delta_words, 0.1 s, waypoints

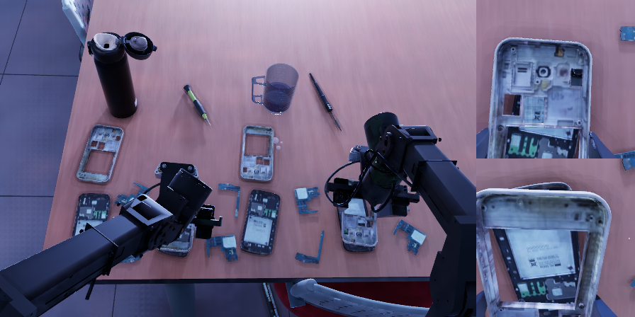R 296 820 379, 0 100 -1, 99 0 -13, 68. L -65 821 358, 2 88 48, 100 1 -7, 68. Camera 868, 5 86 51, 100 -6 0

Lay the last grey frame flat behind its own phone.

R up 3 tipaway 0 close 41 L right 1 up 5 near 1 tipaway 0 close 41
